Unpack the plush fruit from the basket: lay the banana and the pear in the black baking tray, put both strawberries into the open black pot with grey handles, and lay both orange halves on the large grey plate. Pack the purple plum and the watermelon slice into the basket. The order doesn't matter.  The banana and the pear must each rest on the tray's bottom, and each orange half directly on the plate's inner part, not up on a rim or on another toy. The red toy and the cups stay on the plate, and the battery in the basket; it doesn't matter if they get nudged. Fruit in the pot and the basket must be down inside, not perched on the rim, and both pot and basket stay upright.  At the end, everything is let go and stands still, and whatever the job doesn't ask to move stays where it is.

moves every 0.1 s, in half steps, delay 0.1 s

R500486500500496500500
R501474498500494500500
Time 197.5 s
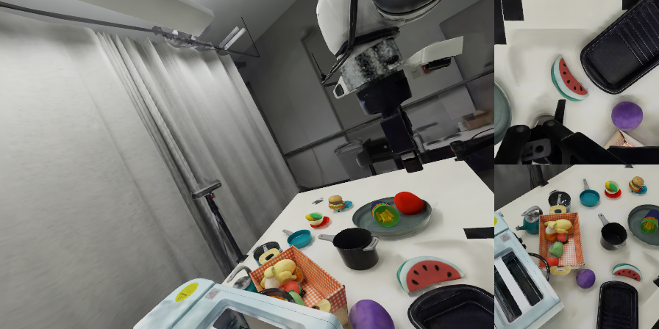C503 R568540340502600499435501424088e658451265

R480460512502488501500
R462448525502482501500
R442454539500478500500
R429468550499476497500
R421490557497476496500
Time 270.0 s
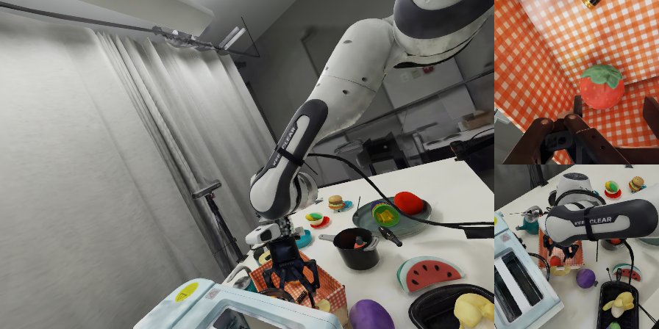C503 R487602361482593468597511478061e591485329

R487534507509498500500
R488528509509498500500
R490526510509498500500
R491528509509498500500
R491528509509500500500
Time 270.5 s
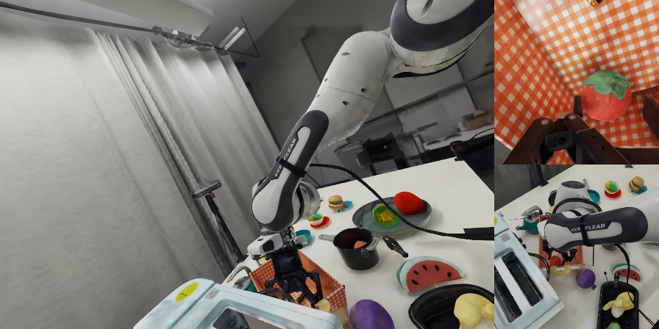C503 R486607359483593467597510478061e589488330

R491528509511500501500
R491528509511500501500
R493522510509498500500
R496516512509498500500
R497512514509498500500
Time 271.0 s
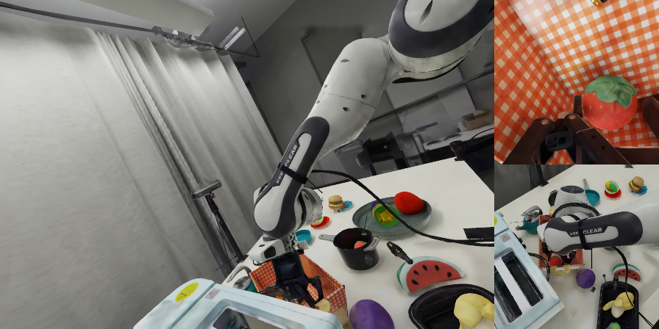C503 R485610359482593467597511478061e588489330

R498510512509498500500
R498508512509498500500
R498508512509498500500
R497508510509500500500
R499506506507500499500
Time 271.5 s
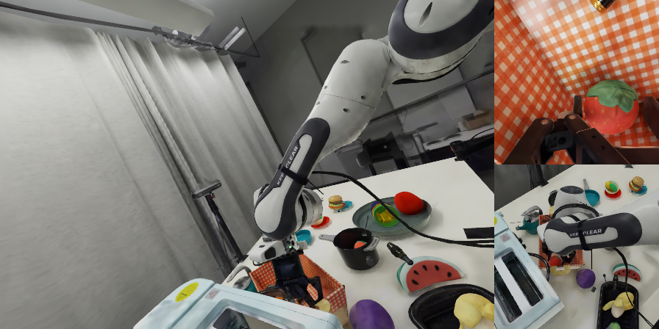C503 R485611360482593469597512479061e588490330

R501504503
hold
hold
hold
hold
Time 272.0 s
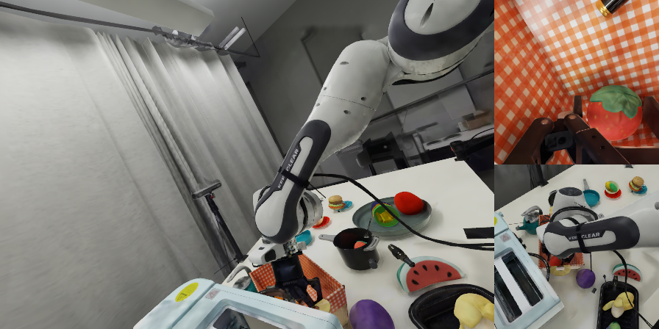C503 R484611361482594471597512480061e587490330

hold
hold
hold
hold
hold
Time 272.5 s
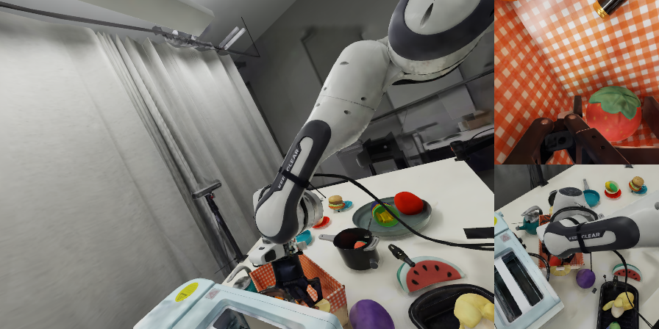C503 R485612360483594471597512479061e587490330

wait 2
R501496498500500500460
R501496498500500500460
R501496498500500500460
R501498498500500500460
R501498498500500500460
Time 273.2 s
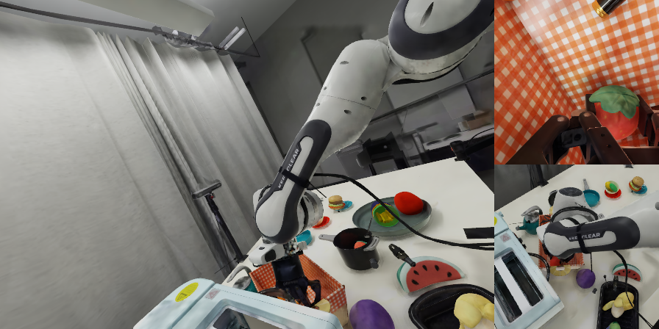C503 R485611360483594471597512479041e587490330

R500500500500500500460
R500500500499500502460
hold
hold
hold
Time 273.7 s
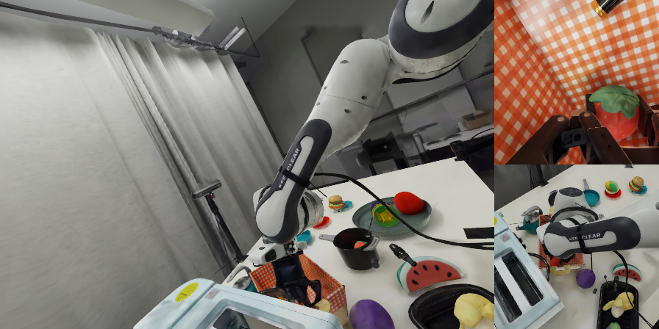C503 R485611360482594472597512479041e587490330

hold
hold
hold
hold
hold
hold
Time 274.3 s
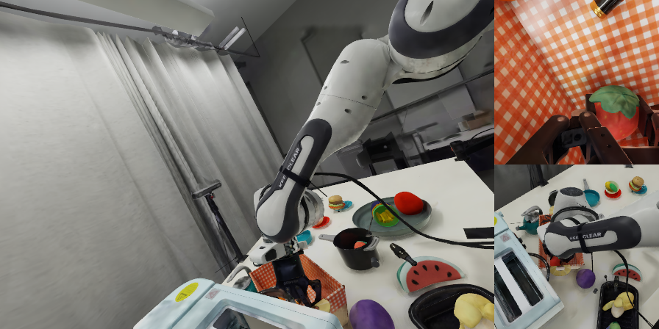C503 R485611360482594471597512479041e588489330

hold
R506492497
R514486496
R522462501
R528440506
R529420513498502499490
R531406519499504497490
R539404521498512495490
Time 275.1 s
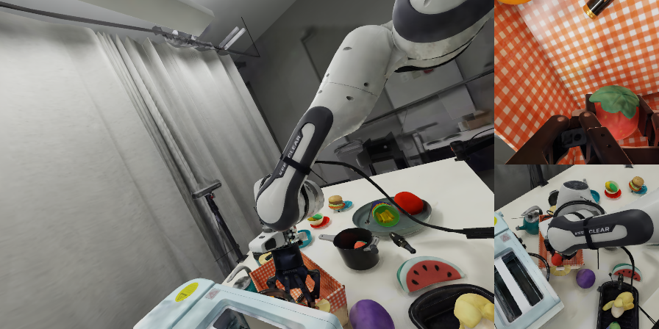C503 R487604363481594473597513478041e591484329

R544406524498520492490
R554416527497526489490
R563424530498530487490
R568436534498532487490
R570444535498532487490
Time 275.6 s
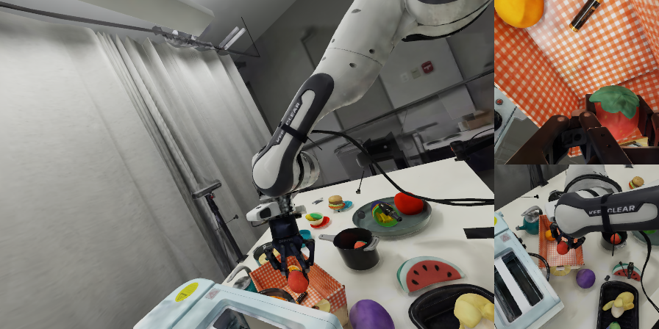C503 R495587371480595477593511465040e598474325

R570452534499530488490
R570458534499530490490
R572464535499530490490
R574468536497530489490
R578472537497530489490
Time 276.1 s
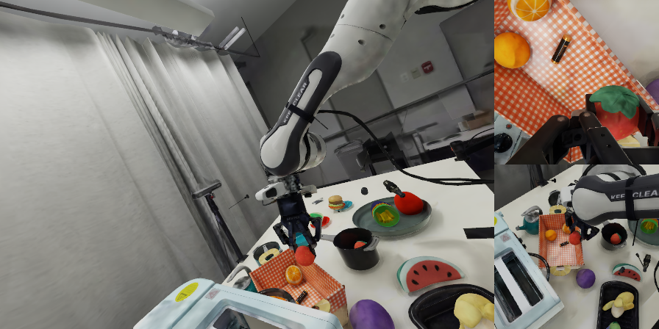C503 R506581379481597482587508451040e604468322

R578476537499530490490
R579482538499530490490
R580486537499532490490
R582494538499532490490
R585500537500532491490
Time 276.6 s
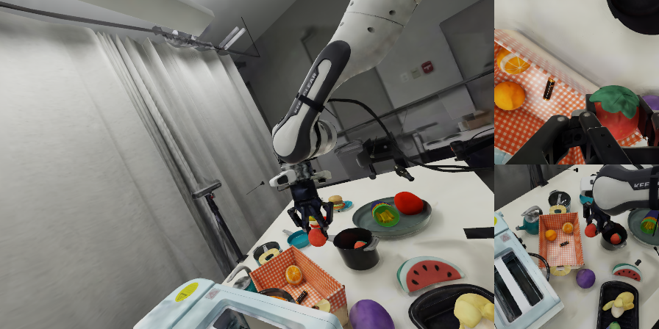C503 R521579388484598486578504437040e609465320

R584508539500532491490
R579514538502532492490
R554510527503524495490
R545518522503522495490
R537522520503520495490
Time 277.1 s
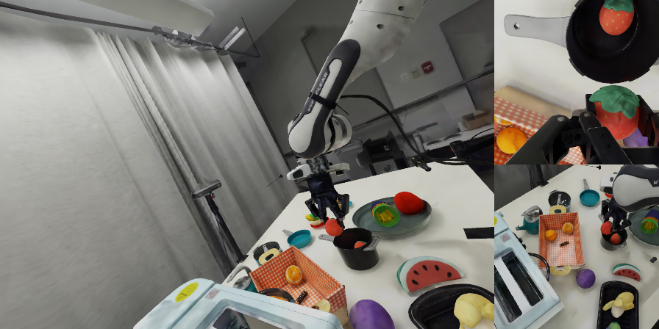C503 R536582395486598488566500425040e612463319

R534524521503520495490
R526518519503516495490
R518518517505514496490
R510520515505512496490
R507522513505512496490
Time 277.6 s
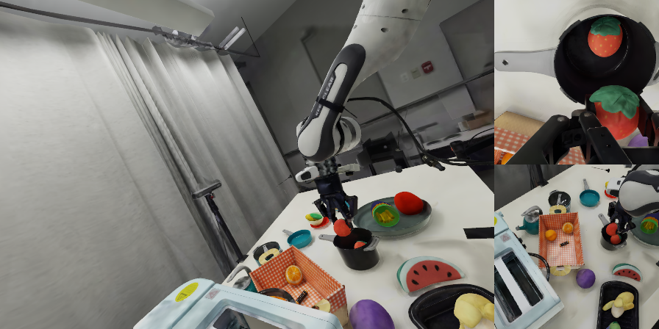C503 R542586397487599490559500419040e613463320

R505522512503510495490
R502522513502510496490
R500522516502510496490
R499524518502510496490
R498522517502508496490
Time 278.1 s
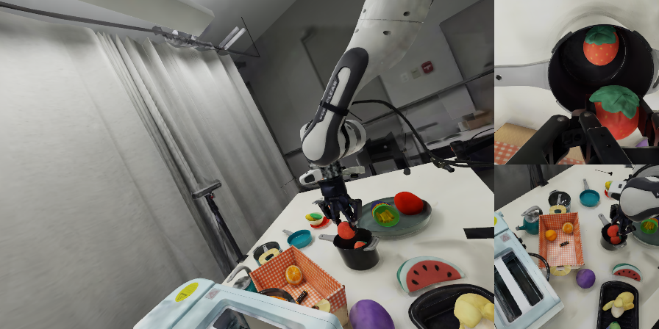C503 R544589397487599491555500416040e613463320

R494516515502506496490
R492512514504504497490
R492508514
R493506512
R493504512
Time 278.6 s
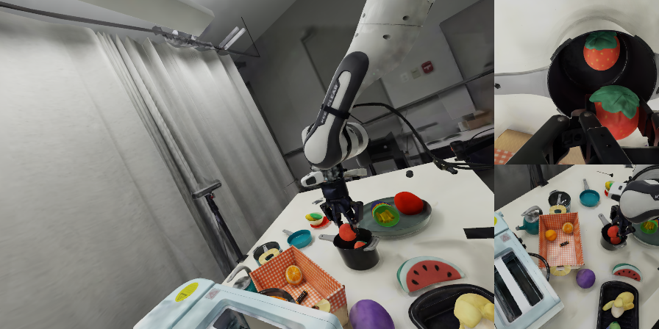C503 R544591397487599492553500415040e612464321

R493504512
R493504510
R493504510
R493502508
R495500509
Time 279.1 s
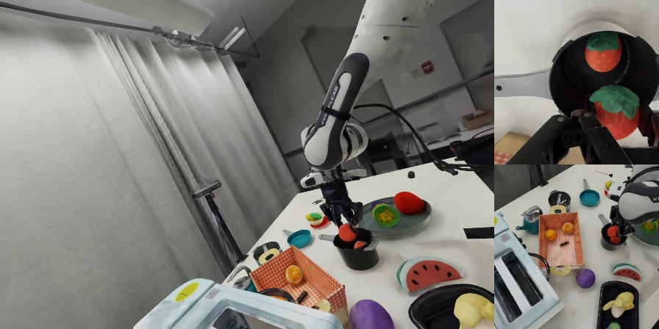C503 R544591398488599493552500415040e612464321

R497500505
hold
hold
hold
hold
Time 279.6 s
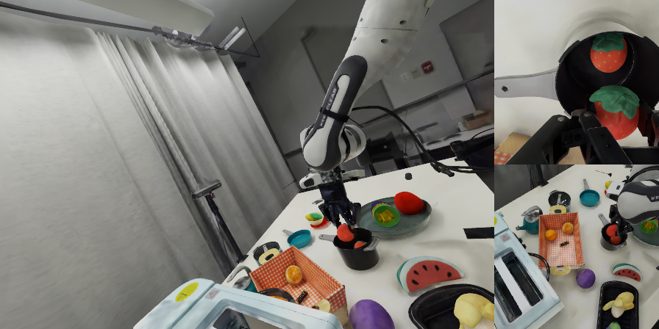C503 R543592399488599493552501415040e611465322

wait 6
R502504496499512497490
R499508497500524496490
R499518497500528496490
R499526497500526496490
R498546499501518498490
R497564501503510499490
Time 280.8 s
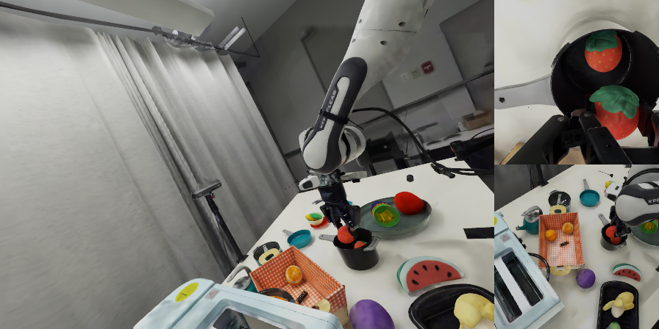C503 R543593398490599493541498409040e610465322

R494578503504506500490
R494586503
R494564503504502502515
R497540505504502502515
R498516508504502502515
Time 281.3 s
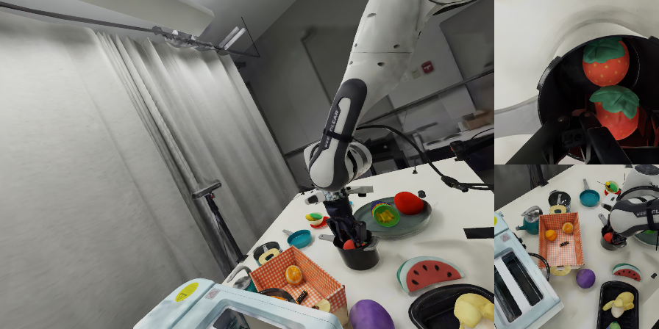C503 R542605397491599493539497408043e607470326

R497502510505502503508
R497498510
R497498510
R499500506
hold
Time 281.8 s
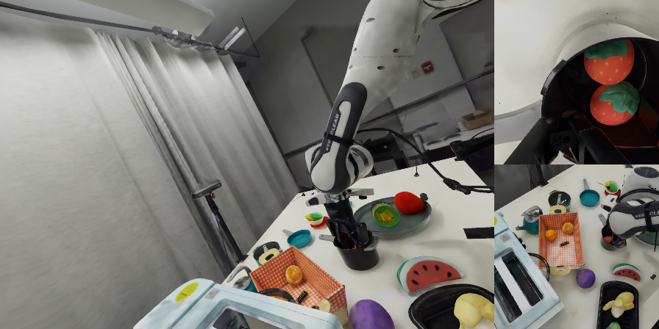C503 R541606398490599495538499408055e606471327

hold
R502502496
R502502496
R507492490
R513482484
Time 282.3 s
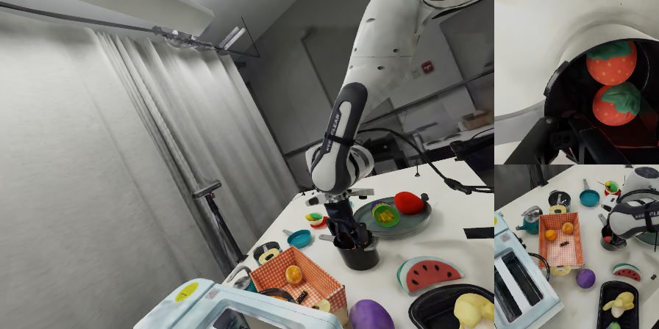C503 R542607398489599496538500407055e607470326

R518454484
R519428485
R516404491502506501500
R516392488503514499500
R497398485505526498500
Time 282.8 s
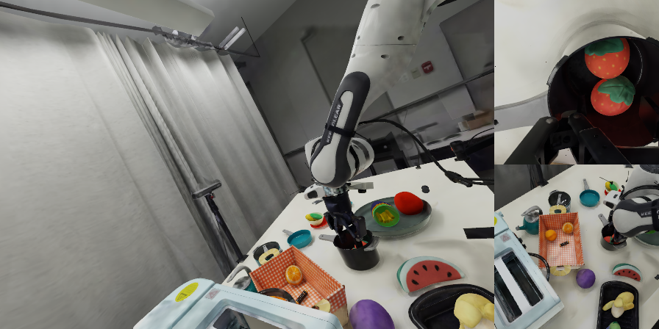C503 R542599399488599498536502407055e608467323

R478408481506534497500
R460428478508538498500
R448444479508538498500
R439458483511540497517
R432466491513542498517
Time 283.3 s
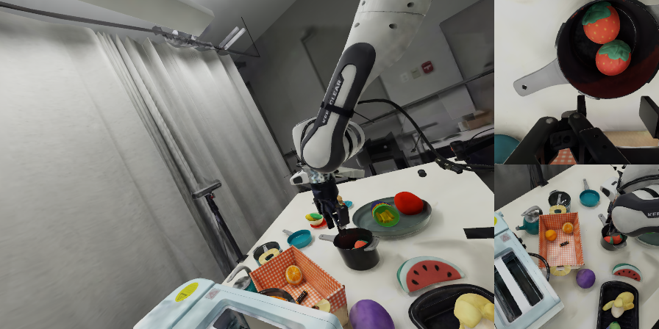C503 R534584396489599508512509401058e609461315

R421472498514544499514
R416476504513546500500
R411484509515546501500
R406494513516548500500
R406502513516548500500
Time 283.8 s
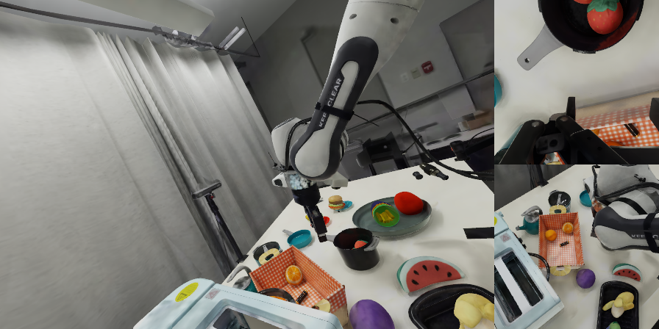C503 R521579394492598519486518403072e604462311

R404508514515548497500
R406512515515548497500
R407516516515550494500
R408522518515550494500
R412526520516550495500
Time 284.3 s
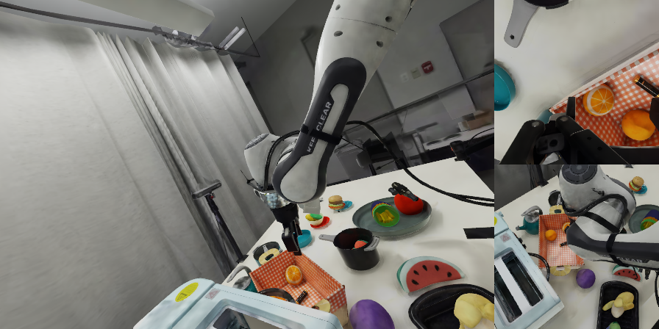C503 R504580393497595530457526413072e593469310

R436522522512536495500
R445528525511532492500
R455528528511532492500
R459528530510530494500
R466524525508524493500
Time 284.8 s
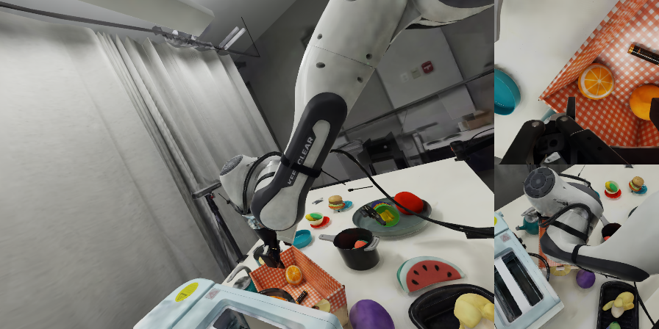C503 R492584394504593537439531428072e581479309

R477526522507520492500
R488526523506518494500
R493524521506516494500
R497524519504516493500
R498522517504514493500
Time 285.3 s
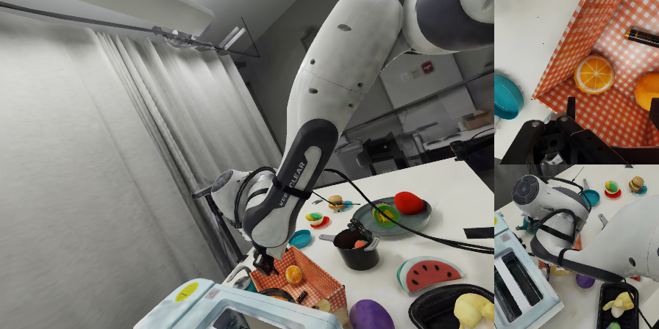C503 R487588396508591540431534436072e576486309

R499522515504514493500
R499522515504514493500
R501518512502510492500
R501512510501508494500
R503508506499504493500
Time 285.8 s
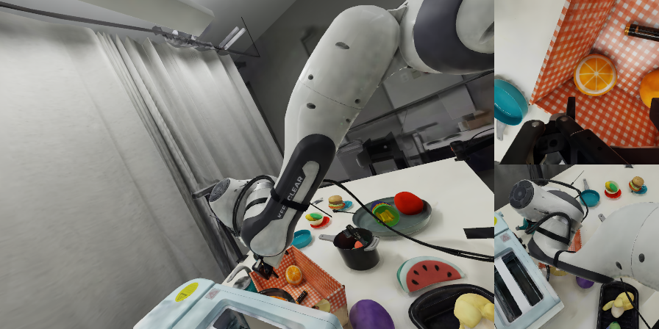C503 R486591398511590541427536442072e573491310

R506504506499504493500
R507504504499504493500
R508504502499504493500
R505504503
R504504502
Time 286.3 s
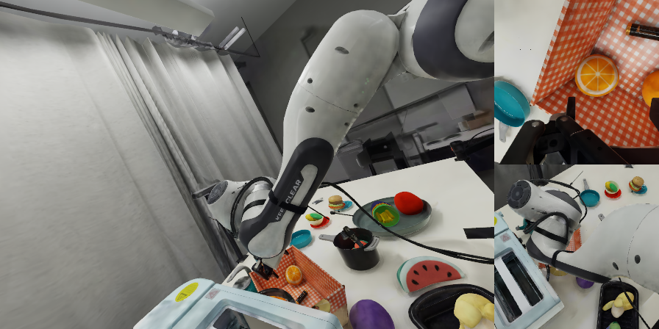C503 R487592398514590541426537443072e572492310

R501504503
hold
hold
hold
hold
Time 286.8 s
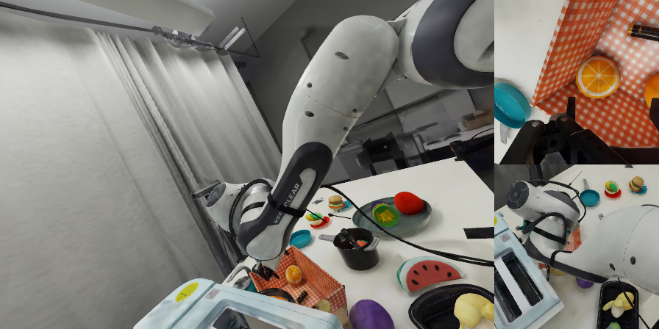C503 R487592399515590541427538444072e572494310

hold
R503506504500506504500
R504512509501512510500
R504528518505520516500
R505540525505526521500
R504554527504520518500
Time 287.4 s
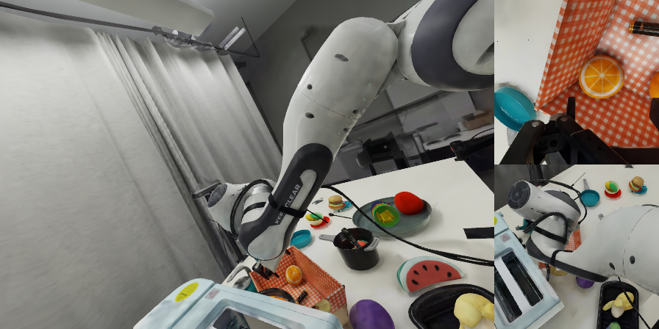C503 R487593400515589542422537450072e571494311

R505560525501512514500
R500558521499504511500
R498542512498502508500
R494532511498500508500
R491524509498500508500
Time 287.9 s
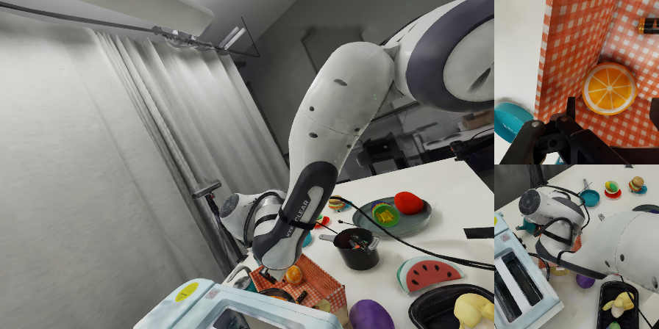C503 R490602405515589543417535456072e570499313

R488522509498500508500
R490524510498500508500
R490524510498498508500
R490526510498498508500
R490526510496498507500
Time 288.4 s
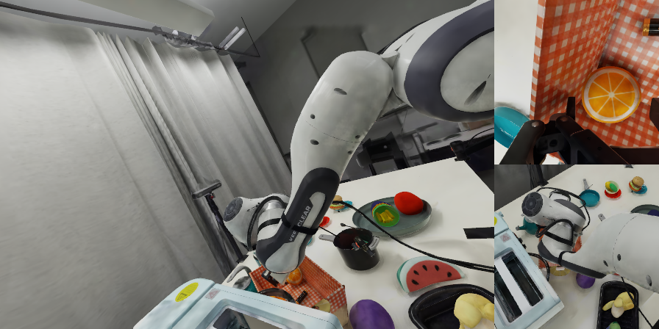C503 R490606406515589543417535457072e570501314

R489520508496498507500
R490514506496498507500
R489510503496498507500
R488508501496498507500
R488508501497498505500
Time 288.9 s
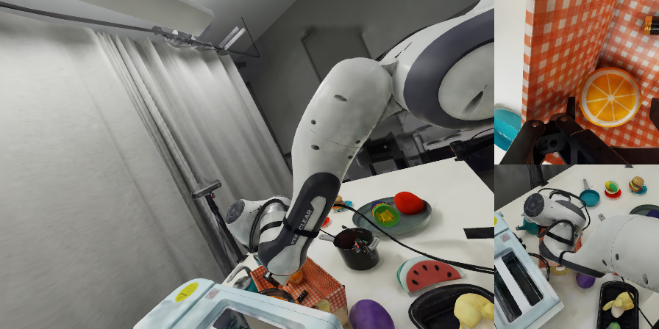C503 R490607407515589543416534457072e570502315

R488508501497498505500
R491508500497498505500
R493506501
hold
hold
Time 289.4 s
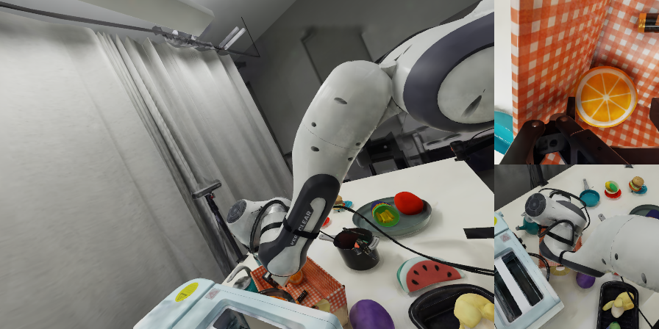C503 R489609407512590542415532457072e570503315

hold
hold
hold
hold
hold
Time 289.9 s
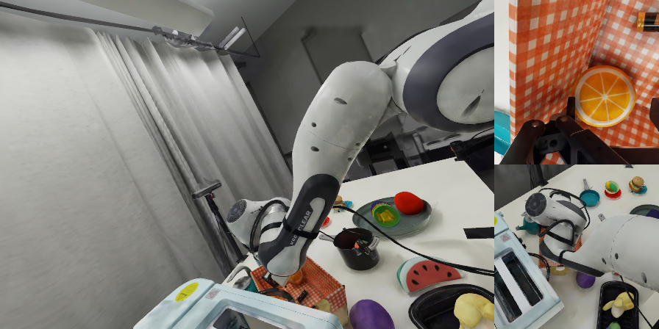C503 R489609407512590542416531456072e570503315

hold
R505500496500500500494
R507500492500500500494
R507502490500500500491
R509504487
R509502487
R510502490
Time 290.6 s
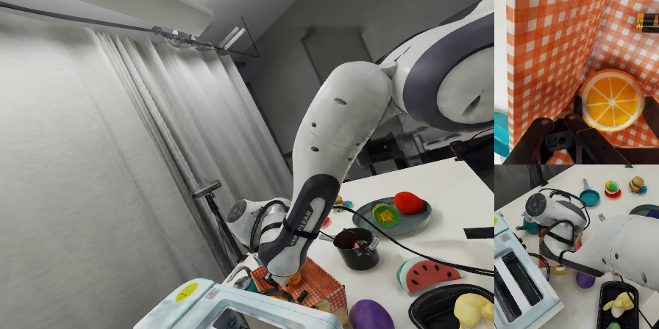C503 R489609407511590542416531456061e570503315

R510498490
R509498491
R509498491501500498460
R509498491501500498460
R509496491501500498460
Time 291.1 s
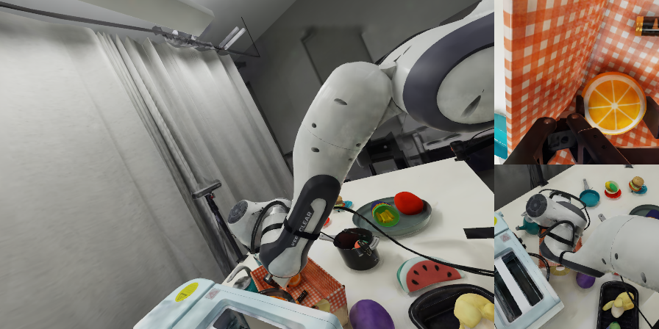C503 R489610407511590542416531455048e570503315

R509494491501500498460
R507494495501502498460
R506494497503502499460
R504496500
R503496504
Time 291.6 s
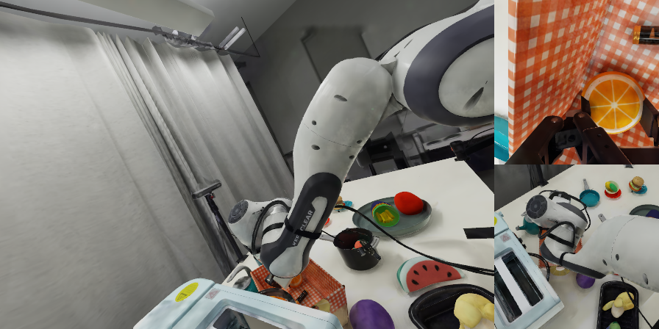C503 R490609405512590541416531455048e570502314

R502498505
R499498506
R498500504
hold
hold
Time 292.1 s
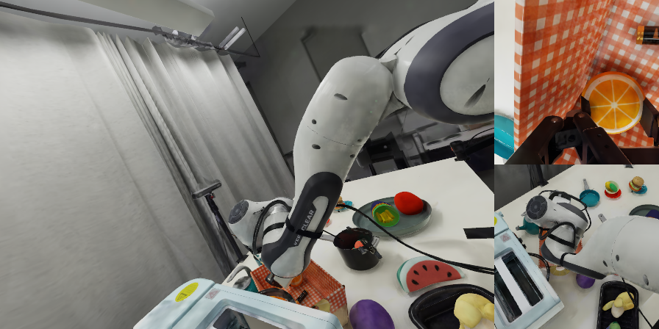C503 R490609405512590542416532456048e570501314

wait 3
R503496495
R506490489
R509468475
R511448463
R506424455496498500490
